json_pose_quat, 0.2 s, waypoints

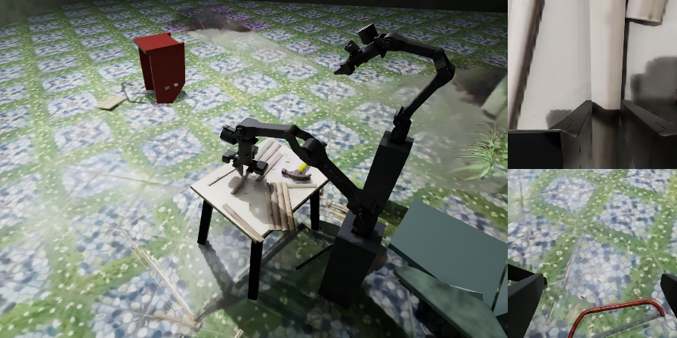R 351 -308 289, 76 0 -65, 2 -100 1, 86. L 506 297 17, 5 1 -100, -99 -10 -5, 19. Camera 13 1044 862, 38 -64 -67, -86 -51 0
{"right": {"position": [0.351, -0.308, 0.289], "rotation": [0.002, 0.907, 0.010, 0.420], "gripper": 0.086}, "left": {"position": [0.506, 0.297, 0.017], "rotation": [0.020, -0.741, 0.671, -0.016], "gripper": 0.019}}

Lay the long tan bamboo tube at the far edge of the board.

{"left": {"position": [0.506, 0.297, 0.035], "rotation": [0.027, -0.741, 0.670, -0.026], "gripper": 0.011}}
